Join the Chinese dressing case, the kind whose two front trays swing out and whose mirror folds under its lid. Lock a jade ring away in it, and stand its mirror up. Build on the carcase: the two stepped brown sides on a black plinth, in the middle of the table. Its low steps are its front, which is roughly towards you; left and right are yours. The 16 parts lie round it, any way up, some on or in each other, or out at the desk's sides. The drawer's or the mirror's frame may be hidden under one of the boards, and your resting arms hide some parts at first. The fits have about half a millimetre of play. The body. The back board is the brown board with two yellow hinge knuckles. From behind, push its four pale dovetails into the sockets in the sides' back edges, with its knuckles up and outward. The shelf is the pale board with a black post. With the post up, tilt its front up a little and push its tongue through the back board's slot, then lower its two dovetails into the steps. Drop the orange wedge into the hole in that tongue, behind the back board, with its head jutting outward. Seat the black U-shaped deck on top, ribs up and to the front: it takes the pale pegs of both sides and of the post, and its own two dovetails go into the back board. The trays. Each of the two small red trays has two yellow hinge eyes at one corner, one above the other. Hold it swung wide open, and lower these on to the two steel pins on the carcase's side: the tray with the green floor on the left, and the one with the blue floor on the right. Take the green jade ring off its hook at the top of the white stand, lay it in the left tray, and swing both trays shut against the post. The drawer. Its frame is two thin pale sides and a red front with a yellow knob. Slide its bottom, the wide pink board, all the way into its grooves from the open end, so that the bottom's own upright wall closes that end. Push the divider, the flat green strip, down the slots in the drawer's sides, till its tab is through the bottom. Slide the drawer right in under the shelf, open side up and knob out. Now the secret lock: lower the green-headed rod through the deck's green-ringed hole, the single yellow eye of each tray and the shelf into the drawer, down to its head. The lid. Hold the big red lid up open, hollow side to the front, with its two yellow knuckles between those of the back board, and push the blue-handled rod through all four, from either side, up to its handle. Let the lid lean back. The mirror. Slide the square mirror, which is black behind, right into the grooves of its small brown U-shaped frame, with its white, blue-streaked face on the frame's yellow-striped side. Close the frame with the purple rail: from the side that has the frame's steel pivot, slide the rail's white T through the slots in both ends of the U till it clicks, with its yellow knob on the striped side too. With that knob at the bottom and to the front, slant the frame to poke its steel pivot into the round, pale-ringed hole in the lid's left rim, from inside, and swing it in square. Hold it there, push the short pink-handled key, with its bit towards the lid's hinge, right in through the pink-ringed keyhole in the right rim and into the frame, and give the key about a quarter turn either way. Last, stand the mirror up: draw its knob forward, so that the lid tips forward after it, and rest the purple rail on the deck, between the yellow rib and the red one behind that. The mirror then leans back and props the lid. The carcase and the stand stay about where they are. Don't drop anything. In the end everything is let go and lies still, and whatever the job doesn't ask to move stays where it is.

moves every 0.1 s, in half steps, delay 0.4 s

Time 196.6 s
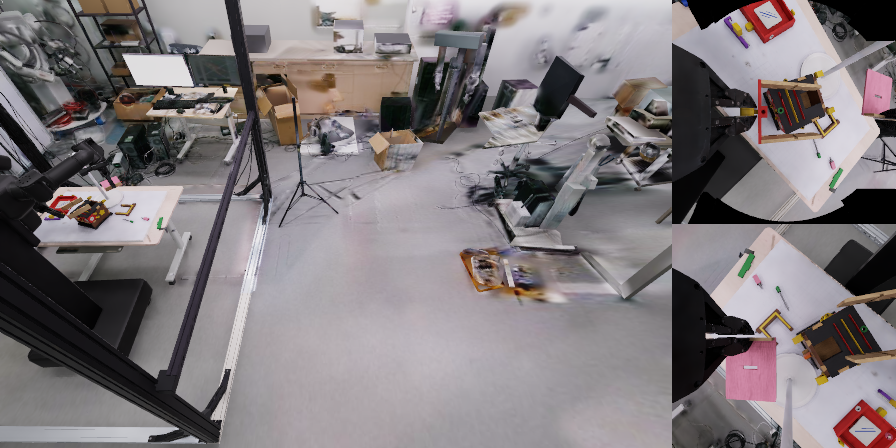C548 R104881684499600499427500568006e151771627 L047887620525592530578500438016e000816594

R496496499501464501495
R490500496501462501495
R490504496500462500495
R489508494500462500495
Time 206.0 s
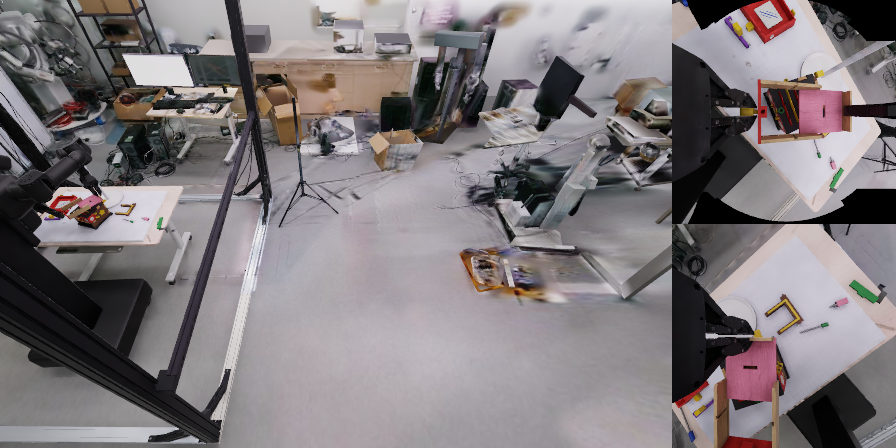C548 R083886666500600500438500421006e132776633 L047887620524592530578500438016e000816593

R482500476
R479500470
R479500473
R480500475
R479500473
R480500475
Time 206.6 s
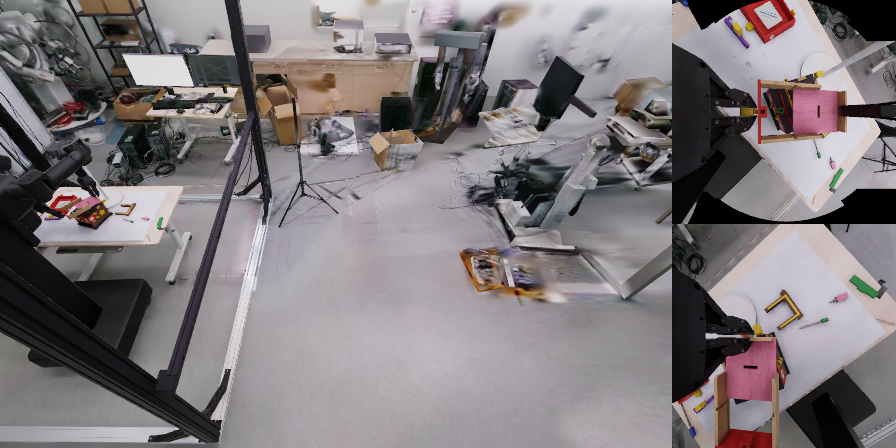C548 R080886661499600500438499422006e132777633 L047887620524592530578500438016e000816593

R482500476503500497500
R491500489e503512500
R493500490e504514499
R493500490
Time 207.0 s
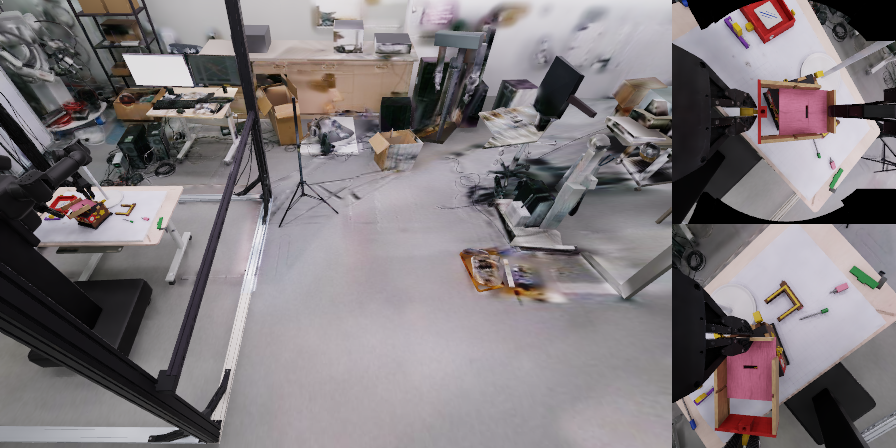C548 R074885654499600500438499422007e131778633 L047887620524592530578500438016e000816593

R493500487
R496500493
R497502494
R496502493
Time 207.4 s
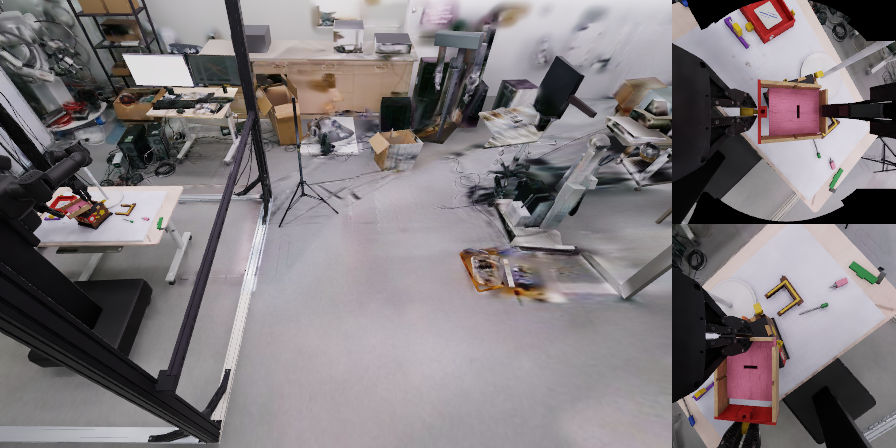C548 R072885651500600500438500422006e131779633 L047887620524592530578500438016e000816593

R496502493
R496502493
R499502496
hold
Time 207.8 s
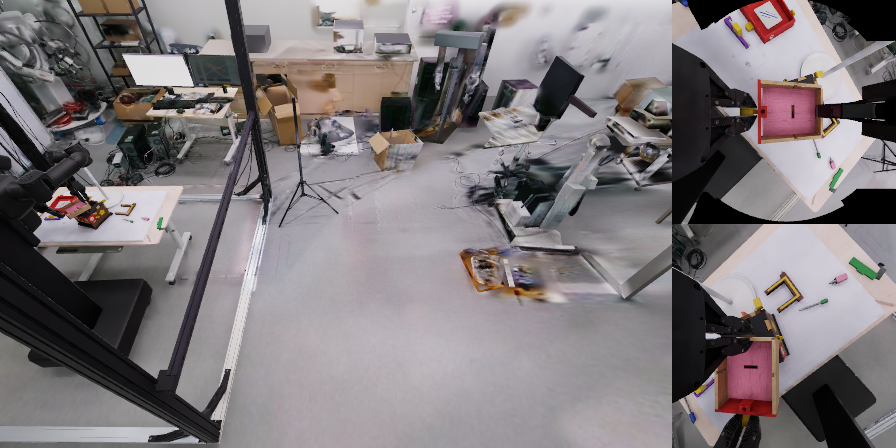C548 R070885649500600500438500422006e131779633 L047887620524592530578500438016e000816593

hold
hold
R499500499501498501516
R499500499501498501516
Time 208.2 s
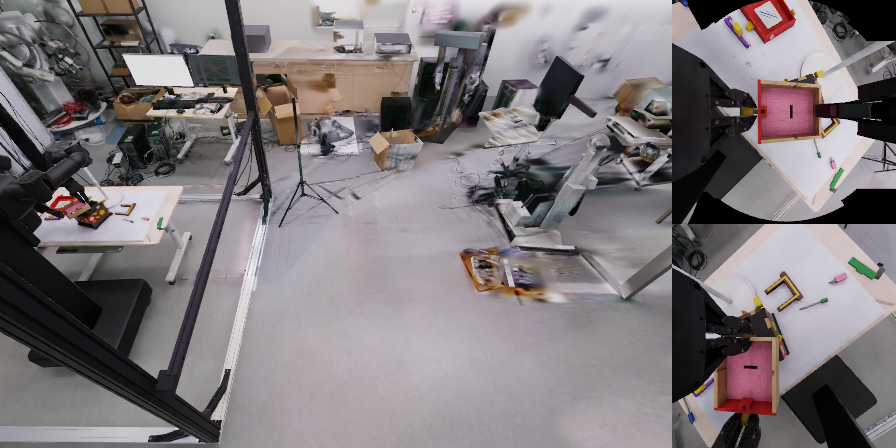C548 R070885649500600501438501422006e131780633 L047887620524592530578500438016e000816593

R500500500500500500512
R504500504
R504500507
R506500508
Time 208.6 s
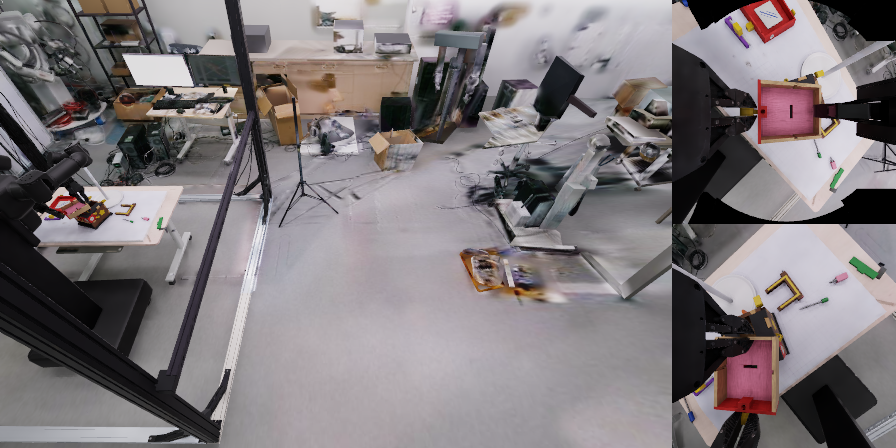C548 R069886647499600501439500421017e131780633 L047887620524592530578500438016e000816593

R506500508
R507500507
R506500506
R506500508
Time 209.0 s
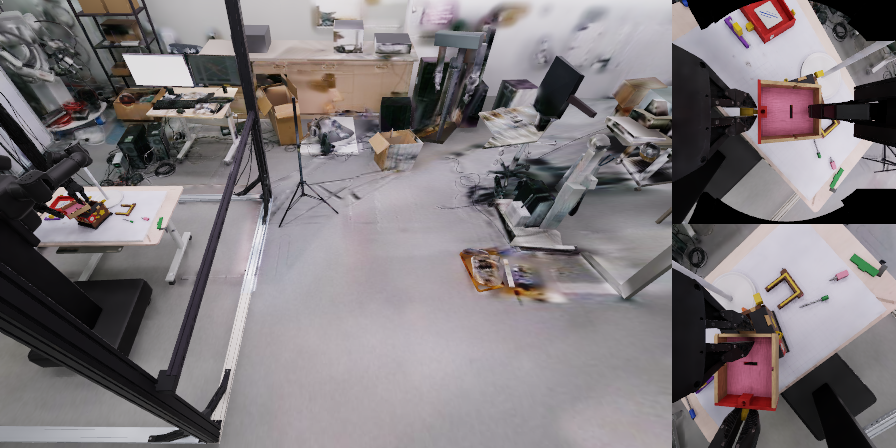C548 R069885647499600500438500421021e131778633 L047887620524592530578500438016e000816593

R506500508
R507500507
R507500507
R506500508
R504500507
R506500508
R507500507
R507500507
R506500508
R504500507
R507470507
R507440507
R504444510
R503472511
R507494510
R509498511 L479500479
R509500511 L457500458
R509500511 L465504462
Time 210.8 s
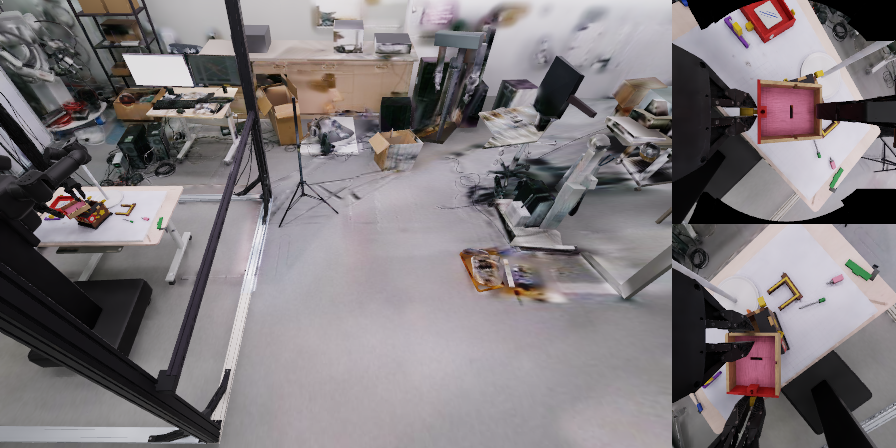C548 R068877646499600500438499421021e132775633 L047887620525592530578500438016e000815592

R509500511 L470508456497494500490
R507500510 L464510445499488501490
R507500510 L455516427496488501490
R506500508 L474510449497494500490
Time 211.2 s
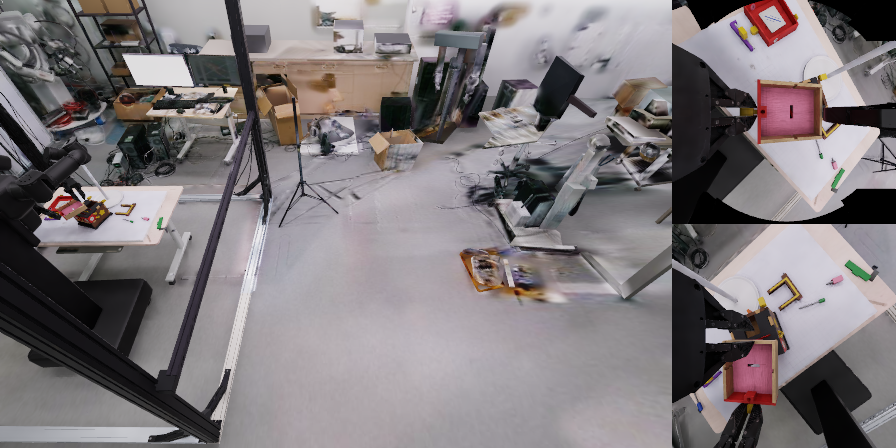C548 R068877646499600500439499421021e132774633 L042887615524592531578500438016e000813587

R506500508e504510499 L473516451496492501490
R506500508e506510500 L466522446497486500490
R503500506 L462526436496486501490
R504500507 L470542448496484501490
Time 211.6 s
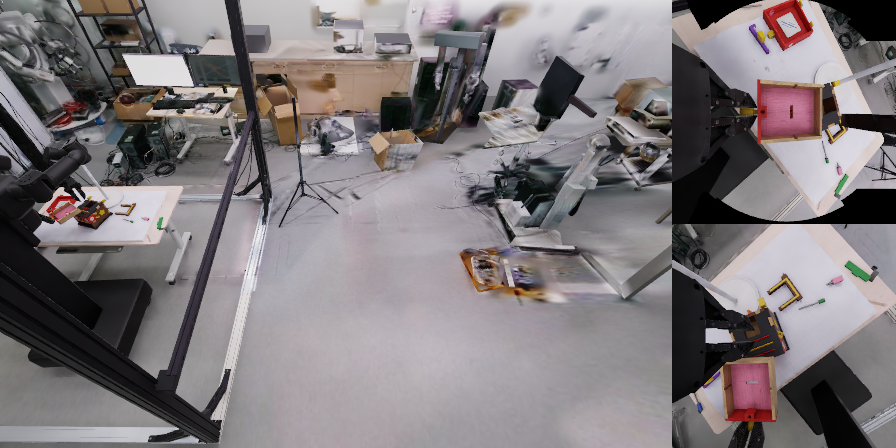C548 R069877647500600500439500421021e132775633 L035889606522592534583501444016e000810578

R504500507 L476560459494482500490
R504500507 L479552468494488500490
R504500507 L486554483496490501490
R504500507 L492566500499488501490
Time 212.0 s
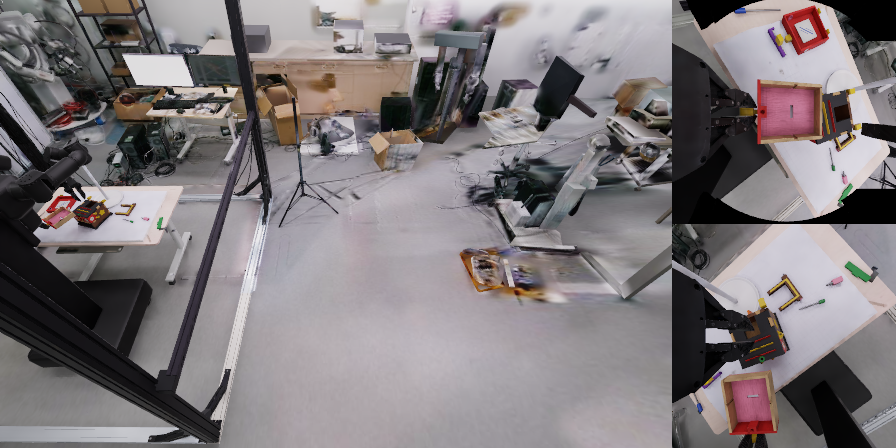C548 R069877647499600500438500421021e132776633 L030893599519591536588501453016e000808571

R504500504 L494576500499488501490
L496574499496490501490e523540483
L497566500496492501490e520536483
L497554503499492501490
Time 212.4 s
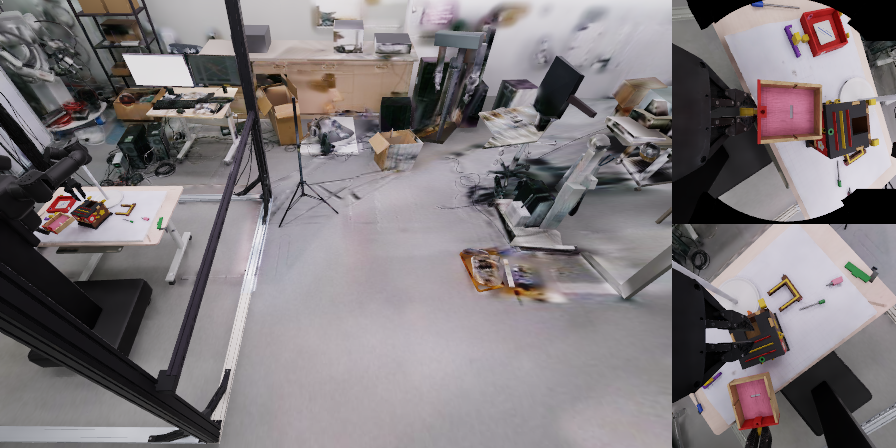C548 R069877647500600501438500421021e132776633 L027907597515592537593500462016e000813567

L497542500500492500490
L497526497
L499522496
L501522496
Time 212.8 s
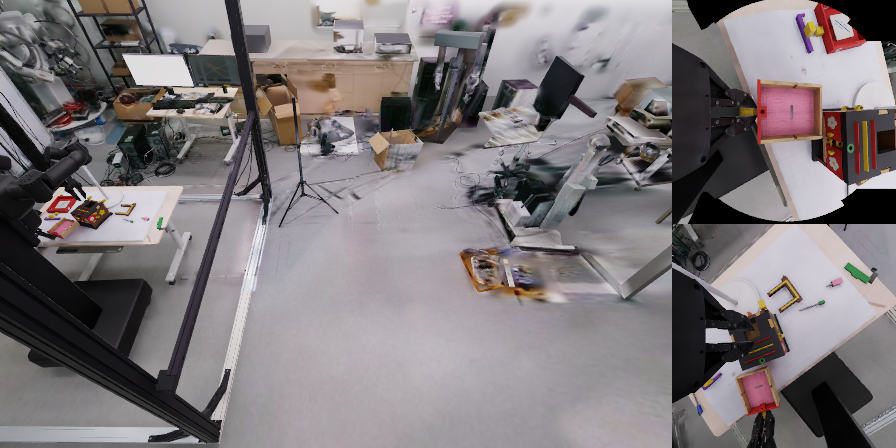C548 R069877648500600501438501421021e132776633 L026918598512592536595501468016e000819566

L500522494
L500520494
Re503510500 L500518494
Re503512500 L500514494
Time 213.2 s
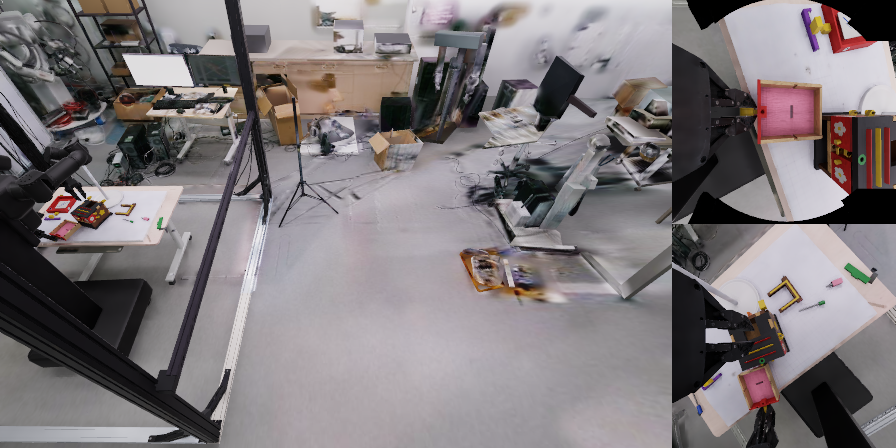C548 R069877648500600501438501421021e133776633 L026923599511592537595500470016e000821566

L500514494
L500516494
L501510493
L501504493
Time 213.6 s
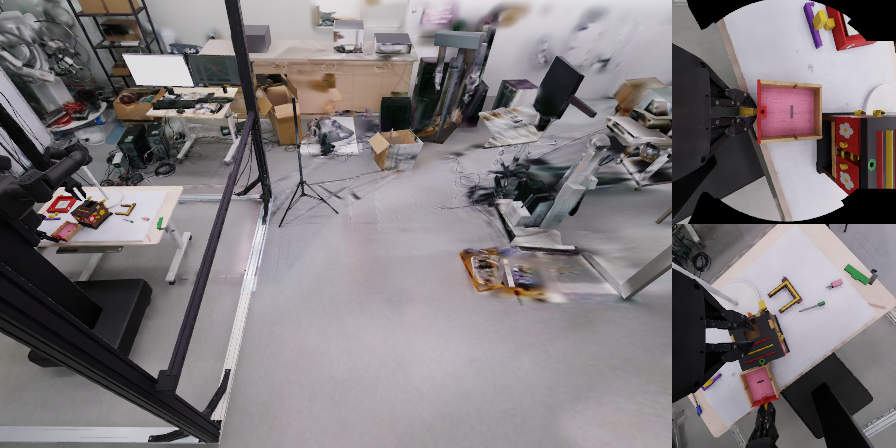C548 R069877648500600501438501421021e133776633 L026926599511592537595500470016e000823566

L501502493
L499502493
L499502493
L500502494
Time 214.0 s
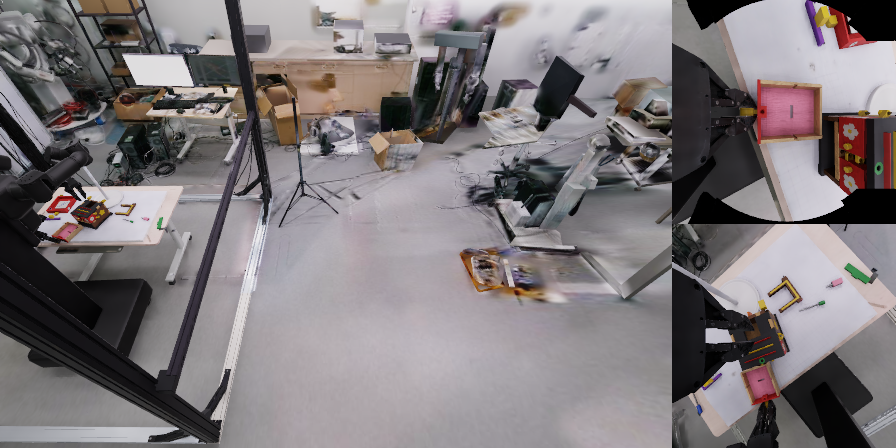C548 R069877648500600501438501421021e133777633 L026928599512592537595500470016e000823566

L500502494
L500502494
L500502494
L500502494
L499502496
L499502496
L499502496
L499502496
L499502496
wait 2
L499502499499500501518
L499500499499500501518
L500500500500500500516
L501496507501498499507
L501496507
L500496508
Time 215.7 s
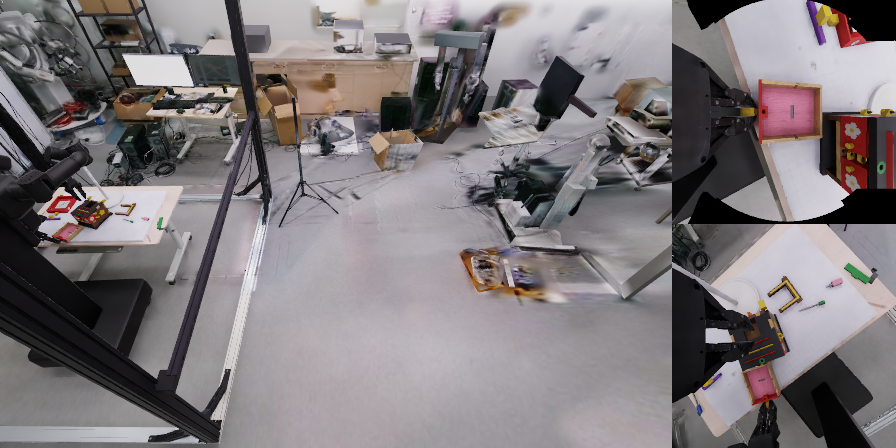C548 R069877648500600501438501421021e133777633 L026929598511593536595501469028e000824565

L500496508
L501496507
L501496507
L501496510
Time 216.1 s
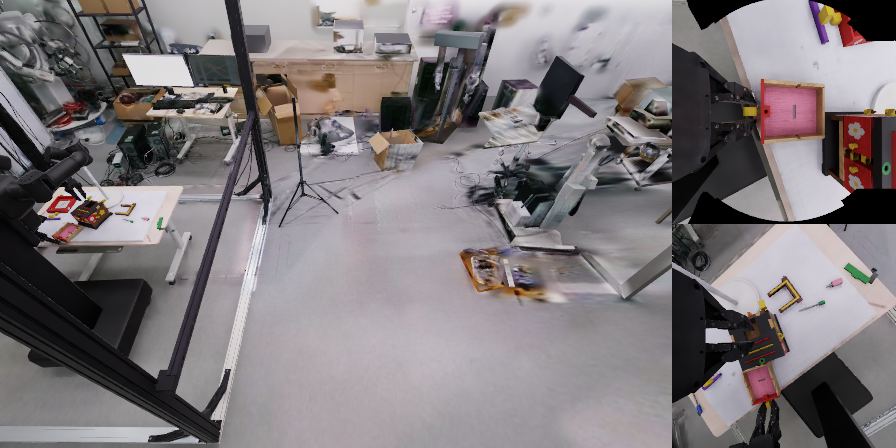C548 R069877648500600501438501421021e135778632 L026929597511593536595500470032e000823565

L501496510
L500496508
L500496508
L501496510
L501496510
R528512503500506500500 L499476501
R555524504500510500500 L496456493
R569532504500514500500 L494444489
R545522497497508500500 L496462493
R545522497497508500500 L500482500
R555526501500512500500 L499494504
R569532501500514500500 L500496506
R547524496497508500500 L499496507
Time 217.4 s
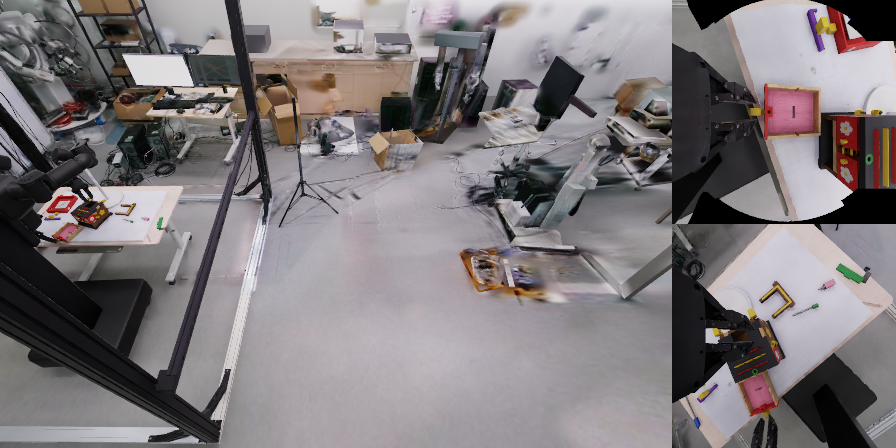C548 R081882649500600501432501426021e144780629 L025921595511593536595500470032e000820564

R545522497497508500506 L499496507
R555526501500512500506 L499496507
R571532503500514500505e548524469 L499496507
R547524496497508500500e530520479 L499496507
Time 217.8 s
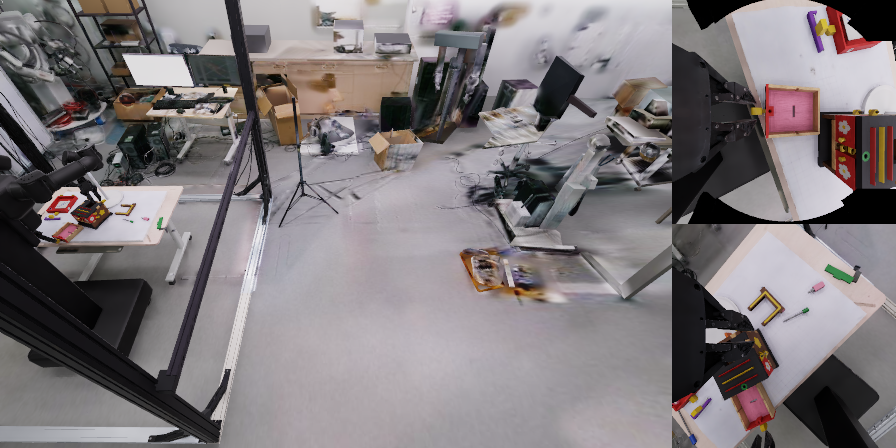C548 R091886650500600501427501431021e151782626 L025920595511593536595500470032e000819564

R542522497497510500500 L500498506
R551524503500512500500 L500498506
R569530504500514500500 L499498504
R545522500499510501500 L500498503
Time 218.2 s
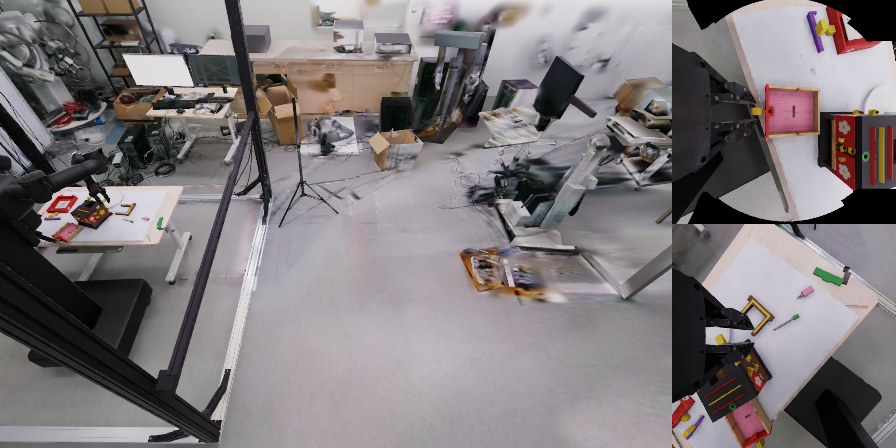C548 R102891650500600501422501437027e158785622 L025920595511593536595500470032e000819564

R547522501500510500500
R555526501500512500500
R571532500499514499500
R547522498499508499500
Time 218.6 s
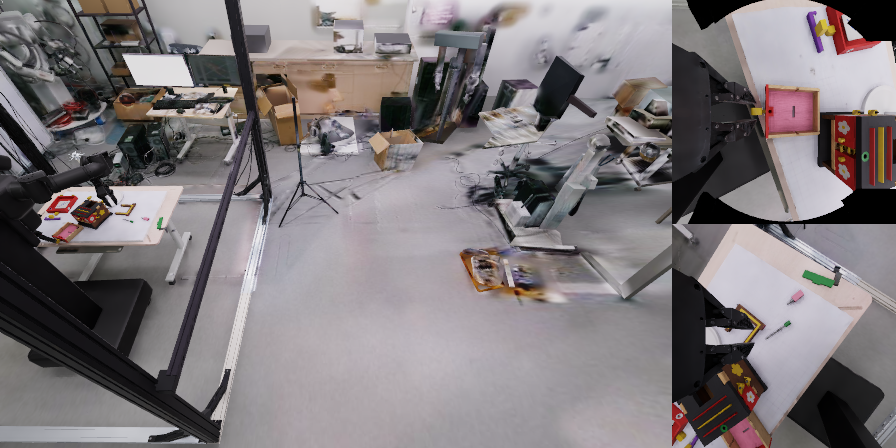C548 R113896651500600501418500443027e164787617 L025920595511593536595500470032e000819564

R545522500499508499506
R555526501499512501506
R572532501499514499505
R549522498499510499500
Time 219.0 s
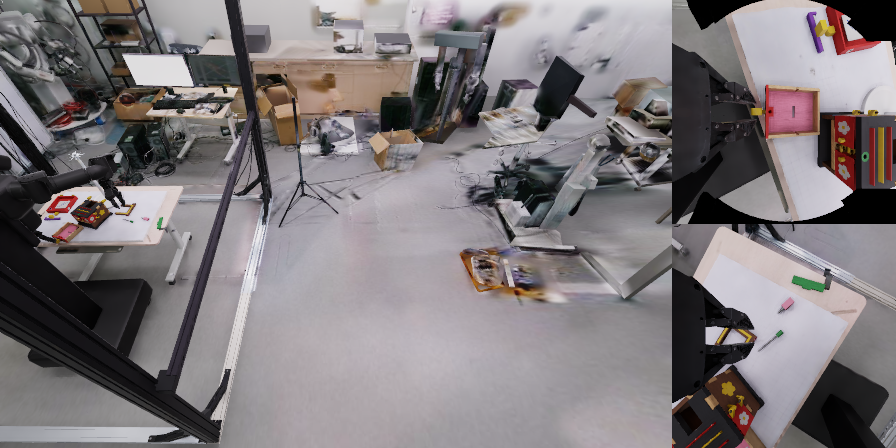C548 R124901652500600501413500450027e169788613 L025920595511593536595500470032e000819564

R545522500500510500500e513516482
R555528501499512501500e514518480
R568534500499514501500
R544522501500508500500
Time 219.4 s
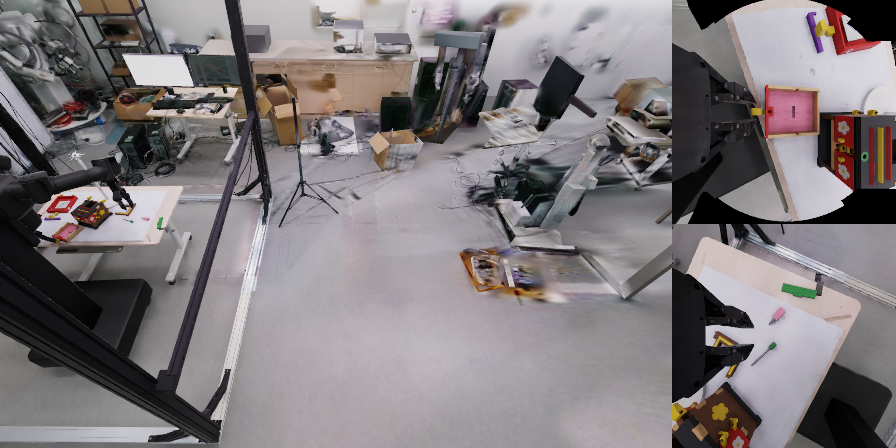C548 R134905653501600500410501456032e171789610 L025920595511593536595500470032e000819564

R544522501499508499505
R552530501500510500505
R569536501499512499500
R548526497499508499500
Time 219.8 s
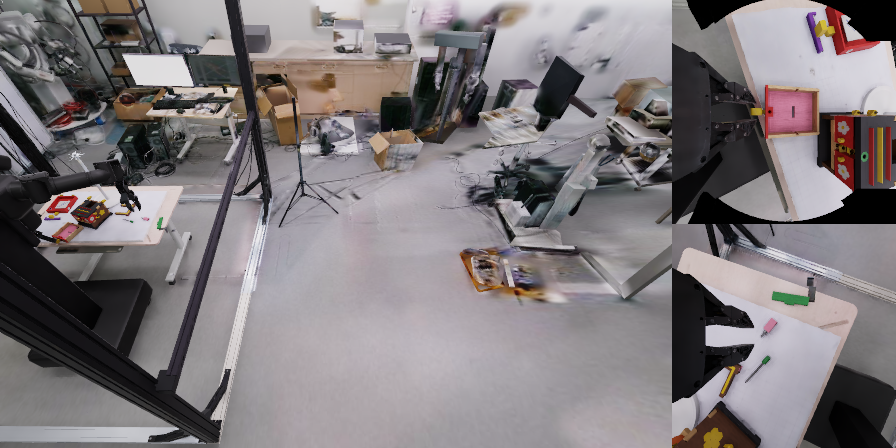C548 R146910654500600500407500464033e173792607 L025920595511593536595500470032e000819564

R545526500499508499500
R550534501499510501500
R565538500499510499500
R544528498499506499500
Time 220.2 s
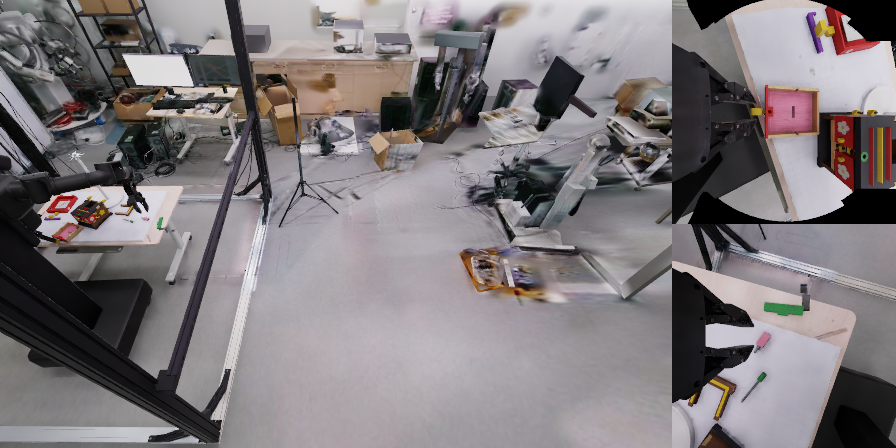C548 R156916654500600500405500470036e173794606 L025920595511593536595500470032e000819564

R535522498500506500500
R530522501500506500500
R534522497
R524518499500504500500
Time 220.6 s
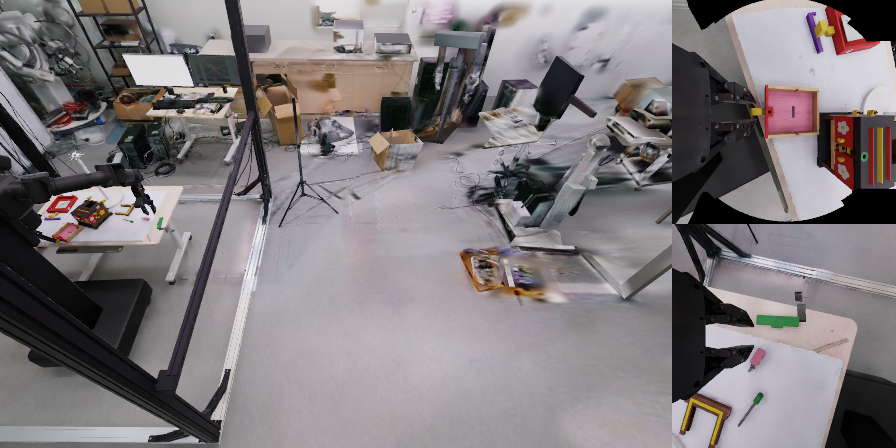C548 R166921655500600499403500475036e173796606 L025920595511593536595500470032e000819564

R518514499
R516512499
R511510500499502499500
R513510499
